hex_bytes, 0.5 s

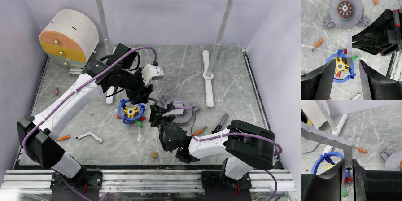R 45 790 436, -23 0 97, 92 32 22, 13. L 3 701 438, 69 70 17, 24 1 -97, 44. Camera 954, 3 86 51, 100 -4 0

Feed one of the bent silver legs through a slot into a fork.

8107FF8007F980B809FFF7EE82F9198158077ED7FA
